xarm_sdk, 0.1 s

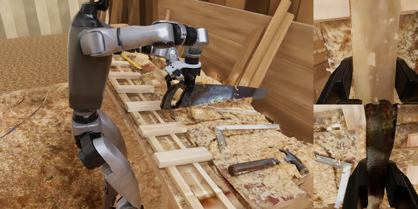R 311 -124 141, -5 0 -100, 0 100 0, 17. L 348 88 31, 10 -27 -96, -99 -10 -7, 44. Camera -47 -940 560, 25 85 -47, 96 -28 0
right.set_servo_cartesian([311.2, -124.2, 141.0, -180.0, -2.8, 179.8])
right.set_gripper_position(174)
left.set_servo_cartesian([348.0, 88.2, 31.2, -175.7, -16.1, -85.7])
left.set_gripper_position(454)

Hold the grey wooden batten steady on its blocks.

right.set_servo_cartesian([284.5, -113.8, 149.3, -184.7, 0.3, 178.6])
right.set_gripper_position(0)
left.set_servo_cartesian([347.9, 88.3, 30.8, -175.6, -16.3, -85.8])
left.set_gripper_position(583)
